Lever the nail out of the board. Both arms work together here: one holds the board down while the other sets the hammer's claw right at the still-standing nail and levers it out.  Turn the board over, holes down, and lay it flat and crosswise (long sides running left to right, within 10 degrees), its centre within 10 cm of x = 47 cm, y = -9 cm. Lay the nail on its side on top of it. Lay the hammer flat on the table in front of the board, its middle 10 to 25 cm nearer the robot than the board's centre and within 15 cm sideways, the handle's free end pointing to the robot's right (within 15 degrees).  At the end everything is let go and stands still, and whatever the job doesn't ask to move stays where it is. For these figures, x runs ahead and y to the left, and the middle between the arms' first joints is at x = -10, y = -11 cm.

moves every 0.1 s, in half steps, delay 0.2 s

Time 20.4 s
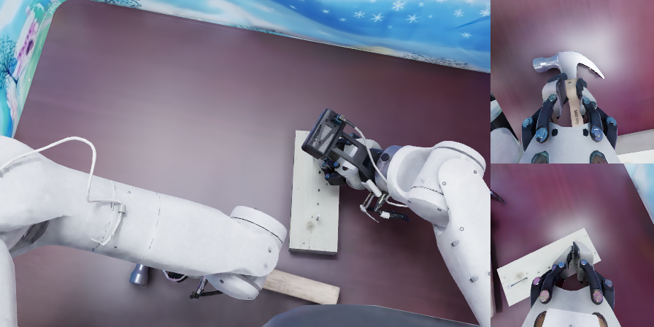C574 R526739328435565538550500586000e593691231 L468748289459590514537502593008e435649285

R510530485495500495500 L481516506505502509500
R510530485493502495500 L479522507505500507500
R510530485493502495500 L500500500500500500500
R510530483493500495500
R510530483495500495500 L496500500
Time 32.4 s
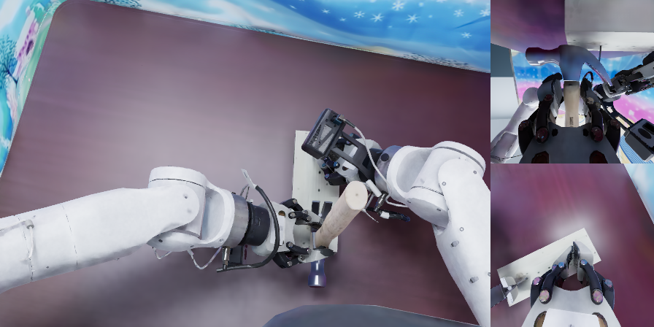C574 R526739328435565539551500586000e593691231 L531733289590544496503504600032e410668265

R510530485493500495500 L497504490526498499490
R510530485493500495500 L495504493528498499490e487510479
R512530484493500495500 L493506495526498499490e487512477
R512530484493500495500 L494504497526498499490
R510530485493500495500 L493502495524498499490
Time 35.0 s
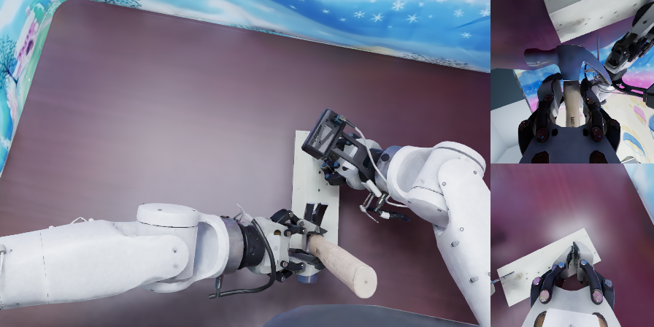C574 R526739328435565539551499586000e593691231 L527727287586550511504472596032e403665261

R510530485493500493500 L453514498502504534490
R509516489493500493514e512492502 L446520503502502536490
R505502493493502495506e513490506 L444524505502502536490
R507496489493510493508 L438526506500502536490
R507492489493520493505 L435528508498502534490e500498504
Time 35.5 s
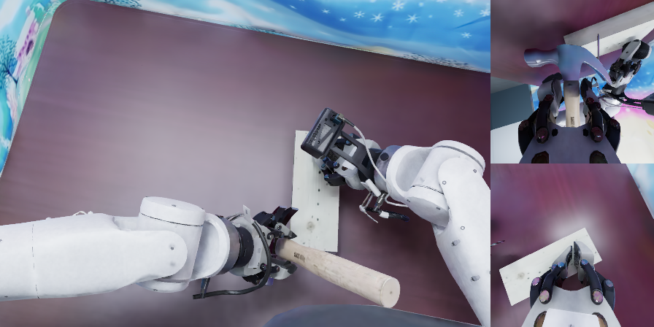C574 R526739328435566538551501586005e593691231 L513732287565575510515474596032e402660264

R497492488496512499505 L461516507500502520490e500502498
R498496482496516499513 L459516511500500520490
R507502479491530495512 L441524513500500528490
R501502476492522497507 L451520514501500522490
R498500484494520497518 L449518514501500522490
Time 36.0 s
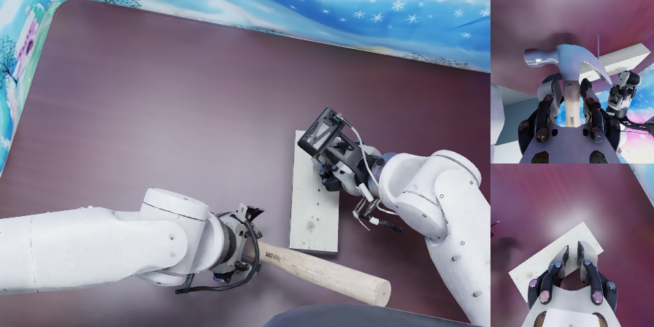C574 R528738325446572544565502576018e594692228 L499737288544589509522480595032e402658265

R501498494492526497517 L436522516500500528490
R495496493494522499510 L440522520499498526490
R497496494494522497518 L442520519499498524490
R498498496492524497517 L434520520499500526490
R494496499494522497510 L434518522501498526490
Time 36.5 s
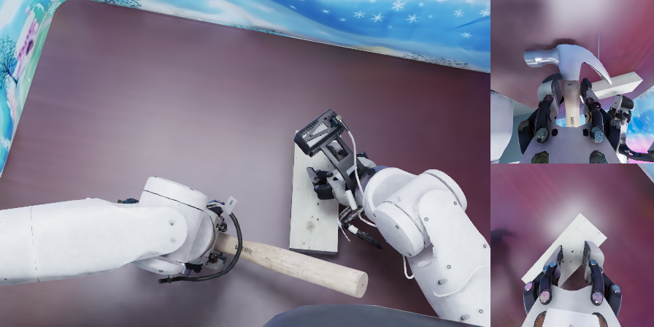C574 R528738323459577549580504560041e591695224 L485742291524597508525485596032e403657266

R496496499494522497518 L435516524501498524490e500500500
R496496497492524497517 L431516525499498526490
R495498495492524497510 L431514525501496526490
R493498495492522497518 L433512527501496526490
R496498497492524497517 L429512527501496526490
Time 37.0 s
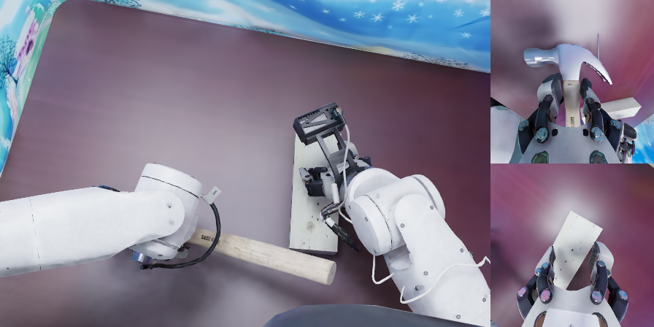C574 R529737324474582551591504540069e586697224 L469745296502600509526491596032e403656267

R496496499494524497510 L431510529503496526490
R496496500494524497518 L431510529503496526490e510482519
R496496499492522497517 L437510526503494526490e513480523
R496496499494518497510 L441506530505494524490
R496496500496512499500 L458504521502498516490
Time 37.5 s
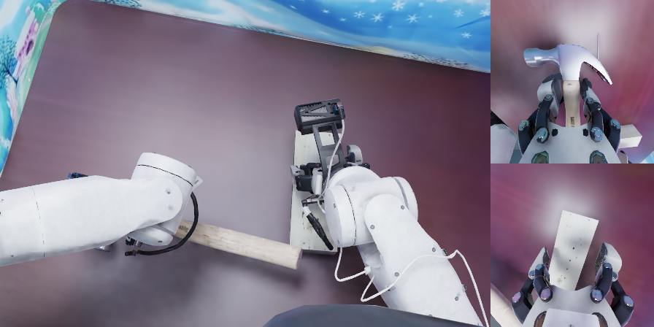C574 R529737323488586550598503518096e579697227 L453748301481598510524495597032e404654269

R496498500496512499506 L466506516502498514490
R500498500496512499506 L466508516502496514490e514482518
R496498499498508498500 L469508514501496512490e515476522
R498500500498508498500 L472502516503498512490
R498500498498506498500e508492515 L476500515503498510490
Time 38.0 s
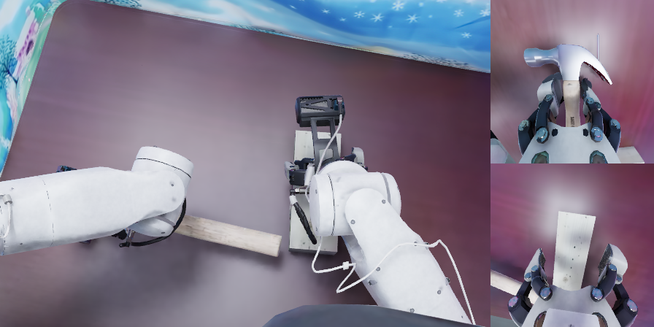C574 R528736324496588548600501506107e576697229 L445750304469595510521497598032e407652272

R500500500498506498500e510490517 L477502511503498508490
L477502513503498508490e512480517
R500500500498504500500 L477504511501498508490e517476520
R500500498498506500500 L478500515501500510490
L483498512503500508490
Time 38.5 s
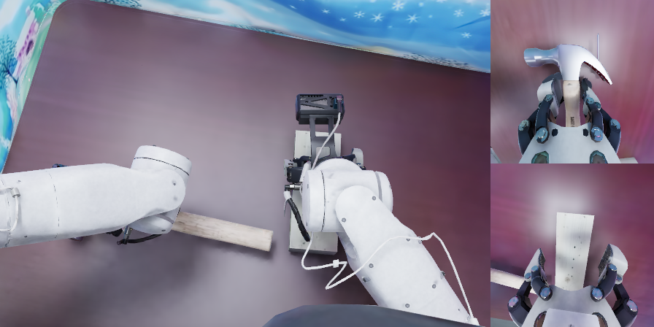C574 R528736324499589547600500501107e576695232 L441751306465593511520496598032e409650275

L489498505
L491498505
L491498505
L491498505
L491498505
L493498505
L496498502
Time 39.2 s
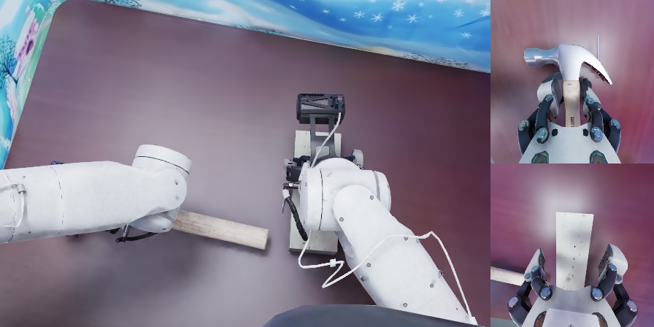C574 R528736324500589546600500499107e575695232 L439751307462592511520496598032e411648276

hold
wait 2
R500516500494504499500
R500534500488506500500
R500546502484508500492
R502550504482510500492 Le510480513
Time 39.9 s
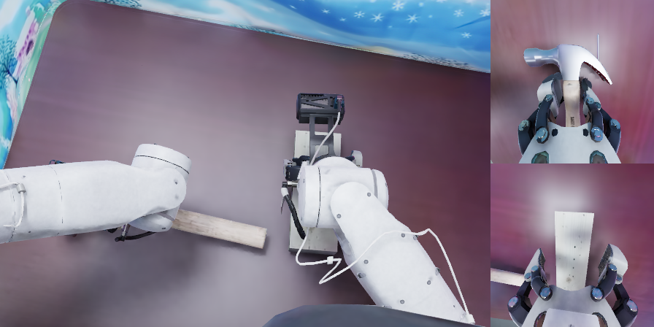C574 R528738324501590543600500498107e574695233 L439751307461591512520496598032e411648277

R500536504490506501494 Le514476516
R500522504 L499498504
R500510500498502500460
R500506496498502500460
R500502500500500502460
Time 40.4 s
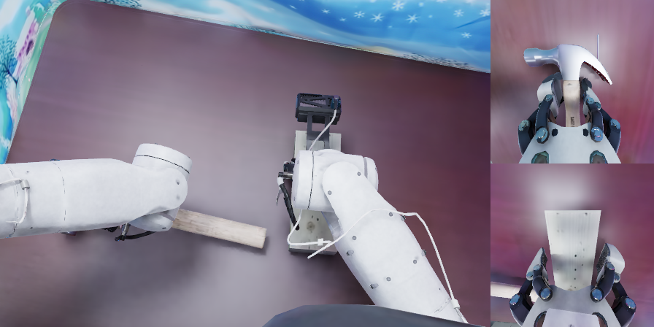C574 R528747325503594535600500493093e570694236 L439750308461591512520496598032e412646278

R502500500500500502460
R502500500500500500460
R502502500500500500460
R500472502501500508490
R500442504504502514490
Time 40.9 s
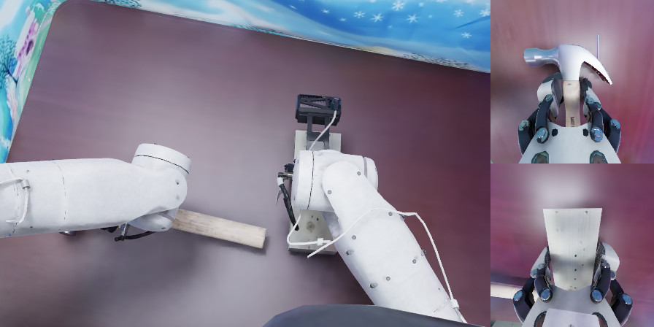C574 R528748324503594534600500493085e570694236 L438751308461591512520496598032e413645278

R501422510508502519490 Le511482511
R499422510507502523490 Le514480512
R503438508506502519490 L499496504
R501450510507504525490 L524500497
R499456508508504535490e530508478 L545502490
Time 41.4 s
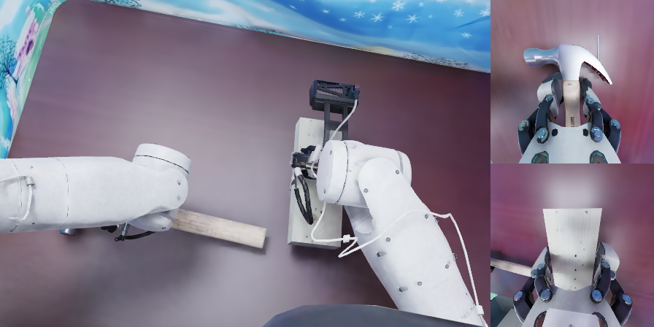C574 R529733325490592537599515491085e574694234 L439751308461591512520496598032e415643280

R505464509510504533490e531508476 L567502488
R509476509509504527490 L571500489e564494526
R503484506505502524490 L563502490e564488526
R503486506505502524490 L560498497
R503484510507504527490 L560498497500498502490
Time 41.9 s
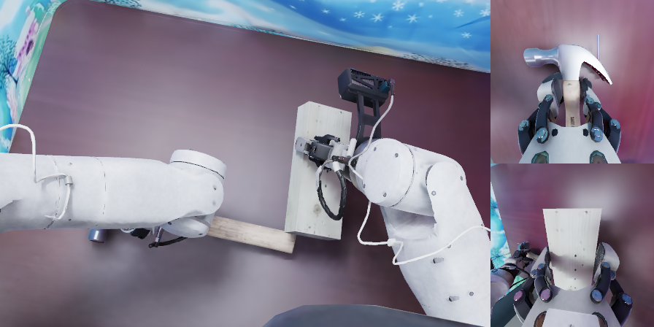C574 R529725327467584544591541491085e579696229 L452751305461592511519496598032e424645283

R503486508507504525490e509508479 L562500494
R500488504505504522490e510504483 L552504494e558490513
R503490506504502518490 L540504495e554484511
R503490506506502515490 L531500502
R502492504503502512490 L523500503
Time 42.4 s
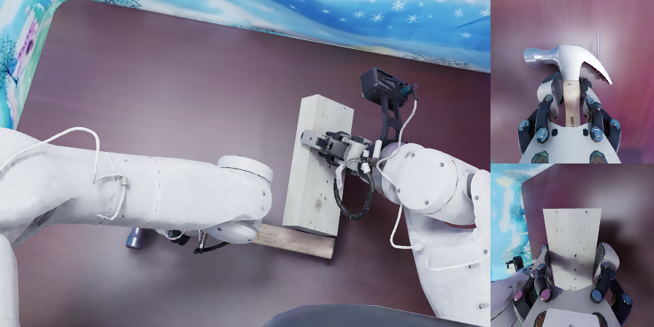C574 R530722328451573548580560491085e580698224 L467751302461592510519497598032e437646286

R498492502503500510490 L518500500
R497492504503500510490 L514500498
R499494504503502512490 L508504501e525486505
R500492504504502516490 L506510501e525486505
R500490504504502518490 L503510506
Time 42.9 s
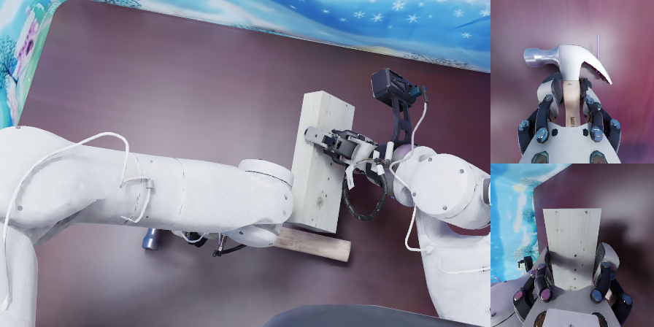C574 R531721329445566551574567493085e579699221 L473752302461592510519497598032e443646287

R501490506504502518490 L503510506
R500492504504502514490 L502510502
R500496502501502508490 L498504502
L497502504
R498496502 L497500504
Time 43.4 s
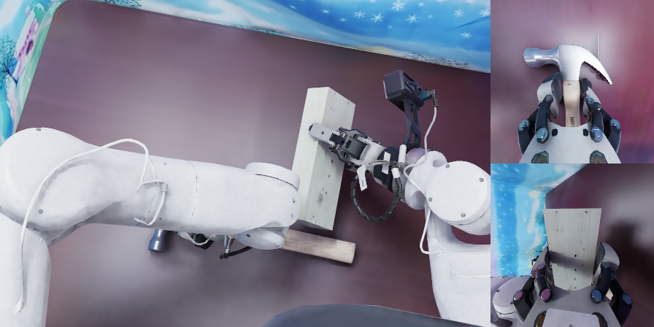C574 R532719330438557554564576494085e577700219 L475754302461592510519497598032e447647287

R498496502 L496500502
R498496502 L496500502
R498496502 L496500502
L496500502
hold
hold
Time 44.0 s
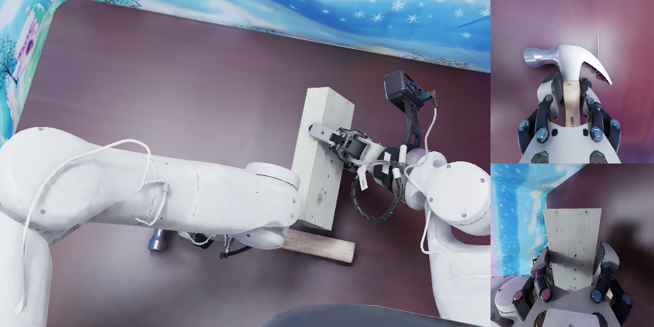C574 R531719330437556553563577494085e577701219 L475754302461591511519497598032e447646287

hold
hold
L500500500502500500523
L500500500502500500523
L500500500500500500519
hold
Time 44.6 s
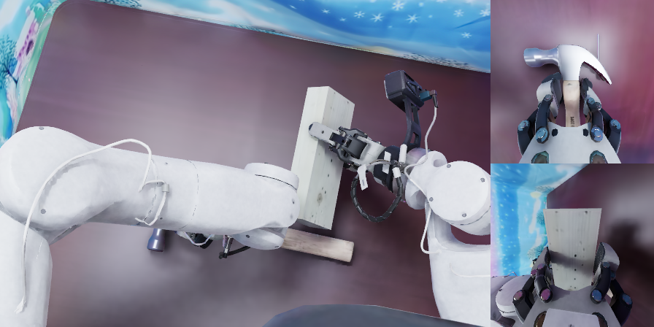C574 R531719330437556554563577494085e577701219 L474754302461591511519496598042e447646287

hold
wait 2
R500498500500500502490 L504478500
R500498502503500506490 L506454499500500498500
R502498502503500506490 L517442508506510487506
R502500500499502506490 L522442513512516480506
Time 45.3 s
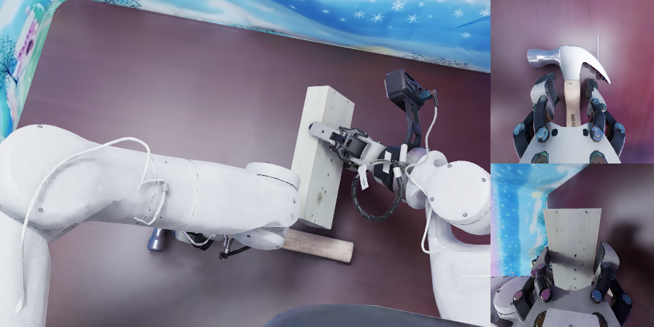C574 R531718330436555554562578494085e577701219 L475751302461591511519496598053e446644288

R500500500499502508490 L526454513513522476507
R500500500501500508490 L528464515513524474500
R500500500501500510490 L524472511513524474506e460458499
R500498502501502512490 L522476511515524474505e459464495
R500500502501502512490 L517478510513524474507
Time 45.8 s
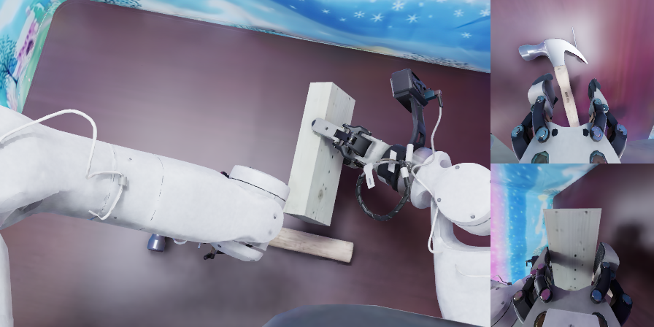C574 R532717331433550555557582496085e576701218 L481740306482595526533481592062e436634288

R502500500501502512490 L519482510513524474505
R502498500501502512490 L517482510513524474506
R500498502501500512490 L517484506513524474500
R500498502501500512490 L515484508513524474506
R502498502501502512490 L515484506513524474505
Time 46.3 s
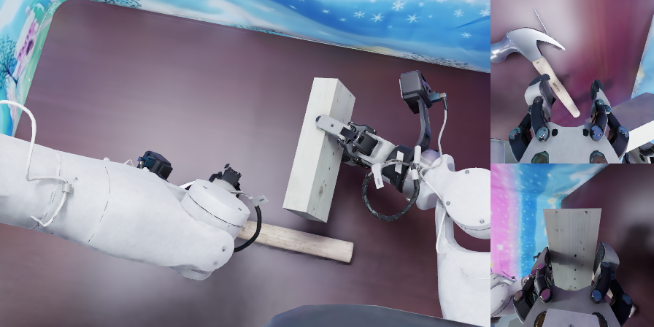C574 R532716332429541557548588497085e574701218 L488735311513591540546459579071e425627286

R500496504501502512490 L513484506513524474506
R500500502501502512490 L513486504511524474500
R500498502503502512490 L511486507511522474506e450508474
R500498500501500512490 L511484509513522474505e454512473
R500500500501500512490 L509488507513522474507
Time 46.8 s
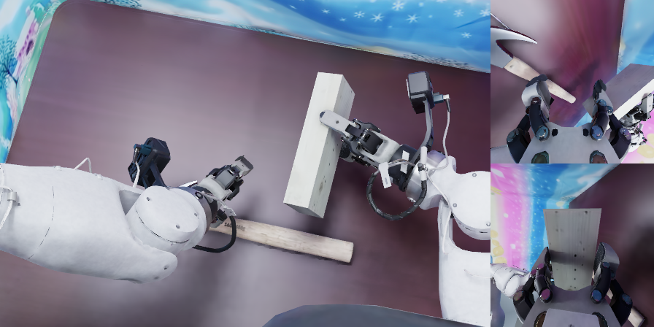C574 R533715333426531559538592499085e573701218 L493731314544578544550438560079e413626281

R500498502501500512490 L507488507513522474505
R500496502502502514490 L507488507511522474506
R500496502501502512490 L507488509511522474500
R500498502501502512490 L505488509513522474506
R500498500501500512490 L505490509513522476505
